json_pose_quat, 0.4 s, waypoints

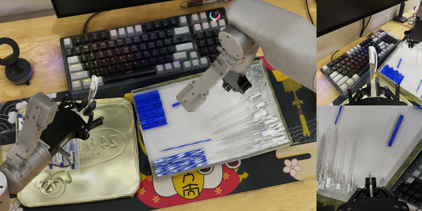R 497 -188 40, 0 0 -100, 81 58 0, 4. L 457 110 132, 68 -65 -34, -67 -74 6, 8. Camera 108 18 1075, 33 -4 -94, -13 -99 0
{"right": {"position": [0.497, -0.188, 0.040], "rotation": [0.002, 0.456, 0.890, 0.000], "gripper": 0.004}, "left": {"position": [0.457, 0.110, 0.132], "rotation": [0.230, 0.771, -0.279, 0.525], "gripper": 0.008}}

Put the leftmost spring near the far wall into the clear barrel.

{"right": {"position": [0.500, -0.106, 0.109], "rotation": [0.191, 0.338, 0.919, 0.073], "gripper": 0.001}, "left": {"gripper": 0.000}}
